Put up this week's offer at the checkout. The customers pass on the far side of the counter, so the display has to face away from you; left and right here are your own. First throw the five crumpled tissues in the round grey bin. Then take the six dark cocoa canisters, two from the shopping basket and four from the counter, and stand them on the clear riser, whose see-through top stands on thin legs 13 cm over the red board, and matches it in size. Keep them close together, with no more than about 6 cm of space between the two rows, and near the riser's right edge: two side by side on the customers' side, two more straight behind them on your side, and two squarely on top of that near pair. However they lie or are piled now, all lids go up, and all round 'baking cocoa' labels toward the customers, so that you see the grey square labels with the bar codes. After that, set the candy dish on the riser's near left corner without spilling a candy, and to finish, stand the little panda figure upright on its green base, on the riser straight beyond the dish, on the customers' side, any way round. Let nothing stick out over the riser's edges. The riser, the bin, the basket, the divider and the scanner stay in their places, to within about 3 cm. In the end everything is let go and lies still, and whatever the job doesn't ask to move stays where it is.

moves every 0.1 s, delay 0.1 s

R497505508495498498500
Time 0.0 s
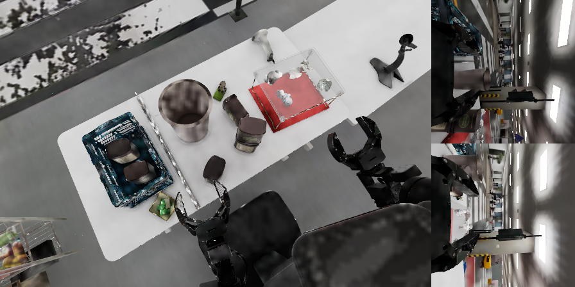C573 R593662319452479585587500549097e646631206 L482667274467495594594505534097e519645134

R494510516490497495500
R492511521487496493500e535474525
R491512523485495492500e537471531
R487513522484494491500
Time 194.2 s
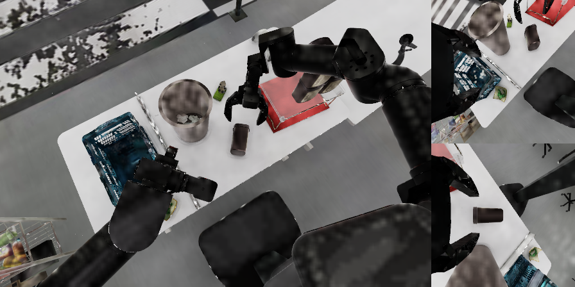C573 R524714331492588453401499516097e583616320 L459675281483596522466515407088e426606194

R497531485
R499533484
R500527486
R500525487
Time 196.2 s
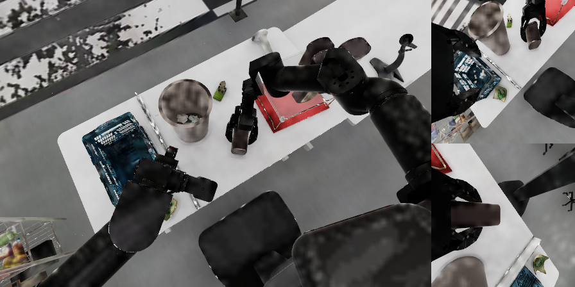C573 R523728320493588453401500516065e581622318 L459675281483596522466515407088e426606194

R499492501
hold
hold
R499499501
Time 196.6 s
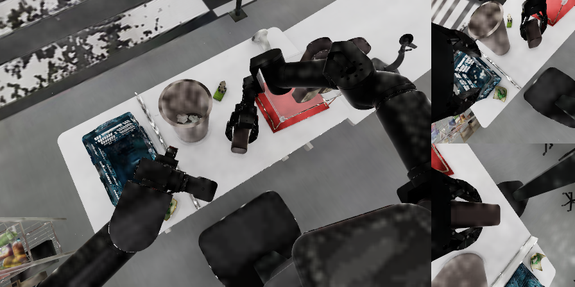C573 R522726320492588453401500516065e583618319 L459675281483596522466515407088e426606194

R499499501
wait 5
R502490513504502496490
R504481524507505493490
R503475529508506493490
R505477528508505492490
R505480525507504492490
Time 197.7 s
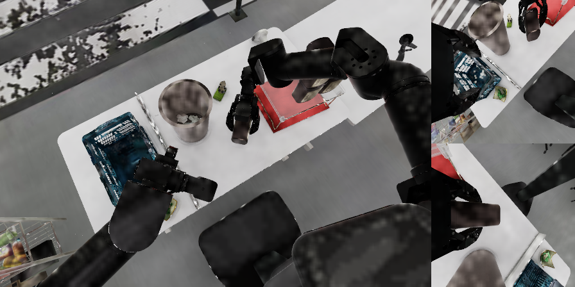C573 R524719330498592462403508523065e584611322 L459675281483596522466515407088e426606194

R506479525507505493490
R507478526508505492490
R507479524508505493490
R507479523508505493490
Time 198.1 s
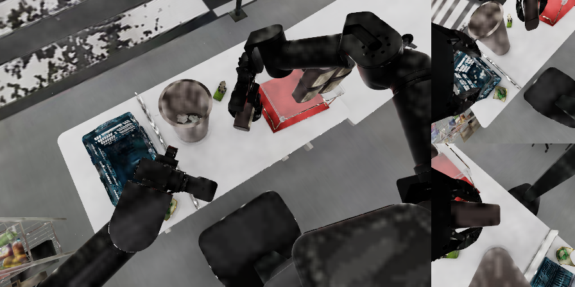C573 R527710341507596472406516531065e584602323 L459675281483596522466515407088e426606194

R510478524509505492490
R509480523509504494490
R509480522509504494490 L499507496499501499500
R513479524510506492490 L499513491498502499500
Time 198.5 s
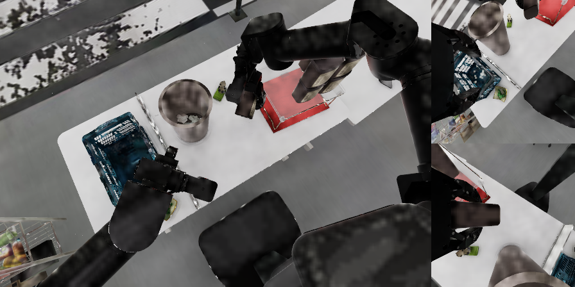C573 R530702350515597483411520540065e584595324 L459675281483596522466515407088e426606194

R511481522509505493490 L498514490
R511481521509504493490 L498516489498502499500
R514480524510505492490 L498520486497503498500
R511483521509504494490 L497518487497501499500
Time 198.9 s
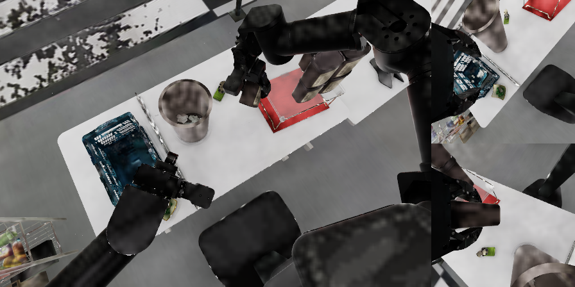C573 R536693361525597496418524552065e582589323 L458682276486597519463513408088e426607190

R512485522509505493490 L497519486497501499500
R517485526511506491490 L496524484496503498500
R513487522509505494490 L496520486496502498500
R514489523509505494490 L496520486496501498500
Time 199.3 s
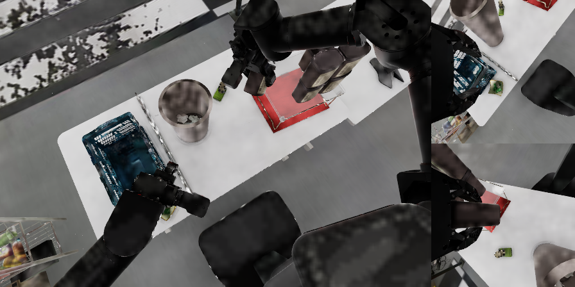C573 R541687369534594505424524560065e580585322 L456689271488598515461510408088e426608186

R518489529512506491490 L496525483496502498500
R513492522509505493490 L496520486497502498500
R515495521510505493490 L496520485497502498500
R521495527513507491490 L496525482497503498500
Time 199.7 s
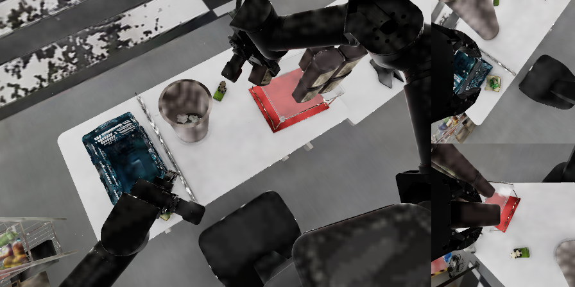C573 R546684378543589514431523568065e577585321 L455696266491599512458508409088e426609183

R516498518508505494490 L497520485497502499500
R517499516508505493490 L497520486497502499508
R524497520512507491490 L496525484498503498508
R529497519515507489490 L494532479496503498506
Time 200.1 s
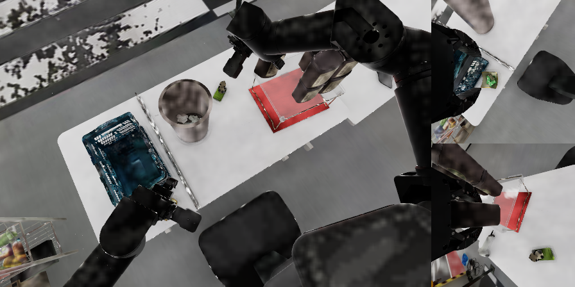C573 R553682386554581522439519577065e573588321 L454705260494599510455506411091e426610181

R532496515515507489490 L492532480496504498500
R533498508514507489490 L489531491495502498500
R534498505514507489490 L485529499495500498500
R532503501513506490490 L487525505496499498500e502513514
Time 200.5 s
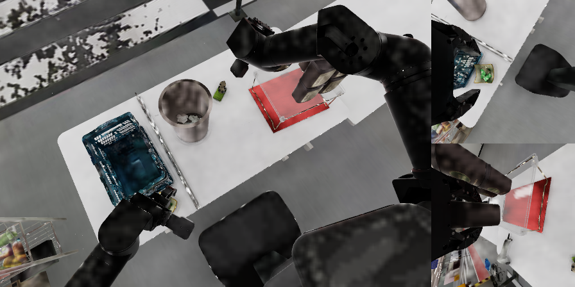C573 R566680391568567531451510586065e569592320 L451717255497600504452502413096e427612181

R528506499511505491490 L490521502497499498500e503513511
R524508499509504492490e502521500 L494517503
R514510500506502495490e504521500 L496513502499500500500
R508514499 L499510501
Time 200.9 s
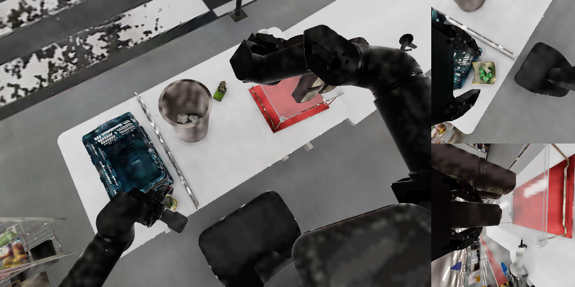C573 R576682391577553535457502590065e568599319 L447725257499600501452501412096e428616185

R504512500 L500508500
R503509501 L500507499
R502508501502500499490 L500506499
R502507501 L501506499
